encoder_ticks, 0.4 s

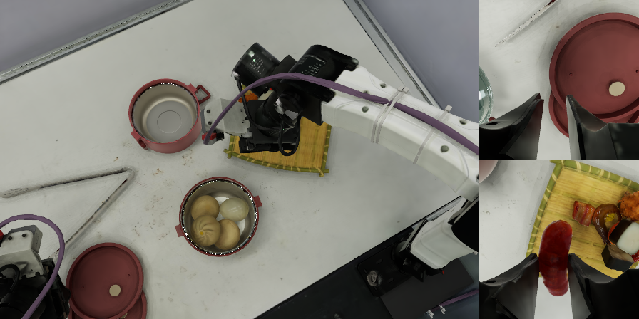R joints 22 102 85 -62 -11 -45, 322 -165 116, 10 26 -96, 93 -36 1, 27. L joints 2 75 48 -39 9 17, 263 300 81, 40 -13 -90, -30 -96 1, 24. Camera 158 2 775, 23 -14 -96, -48 -88 1
2299,3209,3016,1337,1919,1533,27,2073,2899,2590,1600,2151,2241,24

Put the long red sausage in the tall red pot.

2410,3205,3166,1206,1994,1880,20,2073,2899,2590,1600,2151,2241,24
